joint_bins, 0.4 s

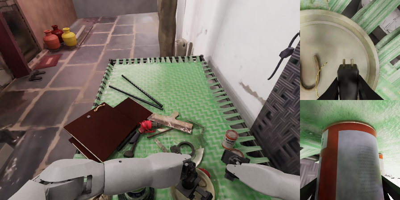R joints -36 -56 80 89 82 -13 62, 550 -411 88, 56 -49 -67, 58 81 -11, 74. L joints 50 20 -94 -88 -12 21 63, 371 -122 88, -21 -20 -96, -70 71 0, 24. Torso joints -438. Base. Camera 155 62 886, 74 0 -68, 0 -100 0

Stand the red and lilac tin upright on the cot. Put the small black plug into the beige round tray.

128 128 128 128 128 128 128 254 128 127 128 129 128 128 128 0 128 128 128 128
